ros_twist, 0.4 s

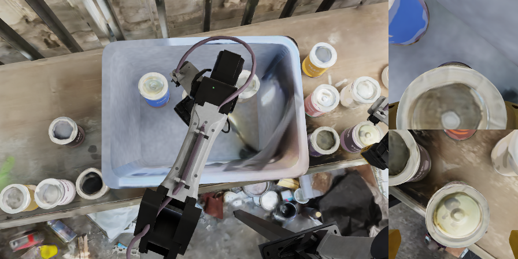R 214 -445 127, 24 14 -96, 51 -86 0, 94. L 439 -64 70, 33 14 -93, 42 -91 2, 78. Camera 219 11 885, 18 -5 -98, -29 -96 0

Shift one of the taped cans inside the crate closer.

right_twist: {linear: {x: 0.000, y: 0.000, z: 0.000}, angular: {x: 0.00, y: 0.00, z: 0.00}}
right_gripper: {position: 0.094}
left_twist: {linear: {x: -0.001, y: 0.000, z: 0.000}, angular: {x: -0.01, y: 0.00, z: -0.02}}
left_gripper: {position: 0.060}
